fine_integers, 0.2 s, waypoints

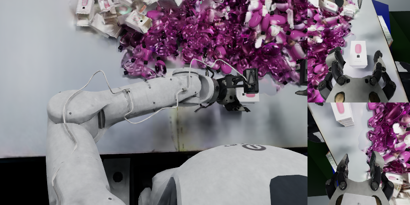R 315 -362 164, 6 33 -94, 98 -18 0, 65. L 286 -206 112, -1 -94 -35, -100 1 0, 91. Camera 147 212 852, 15 -15 -98, -3 -99 14
31536,-36174,16399,-22247,-18574,-3862,6543,28608,-20634,11208,14540,-14726,10090,9078

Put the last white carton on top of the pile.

31506,-36165,16382,-22265,-18555,-3861,6498,27724,-16606,15208,16589,-15013,9803,9072
